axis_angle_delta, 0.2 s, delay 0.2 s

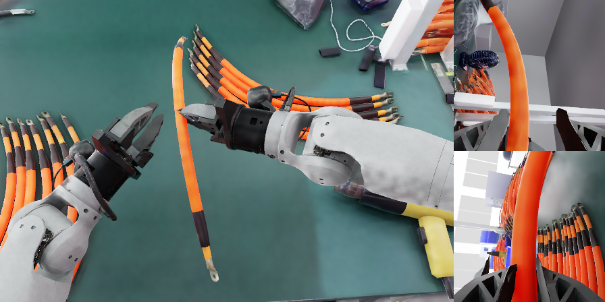R 507 84 249, 42 88 -20, 7 -25 -96, 17. L 506 130 253, 77 -63 13, -2 17 99, 41. Camera 106 30 804, 50 -3 -86, -6 -100 0

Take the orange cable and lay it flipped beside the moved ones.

right position: 0.2 0.0 0.5; rotation: 0.52 -0.23 -0.82 0.6; gripper: 0.0
left position: 0.0 0.0 0.0; gripper: 4.2
